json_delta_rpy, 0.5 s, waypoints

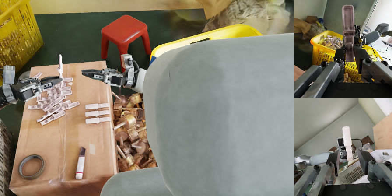R 482 201 293, 2 94 35, 85 17 -50, 35. L 471 283 290, 31 -95 -2, -88 -30 37, 16. Camera -83 93 845, 62 -9 -78, -15 -99 0

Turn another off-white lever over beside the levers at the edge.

{"right": {"position": {"x": -6.4, "y": 8.9, "z": 27.0}, "rotation": {"roll": 13.2, "pitch": 7.1, "yaw": -1.1}, "grip": 0.36}, "left": {"position": {"x": -6.3, "y": -27.0, "z": 35.5}, "rotation": {"roll": -14.6, "pitch": 8.0, "yaw": 4.5}, "grip": 0.00}}
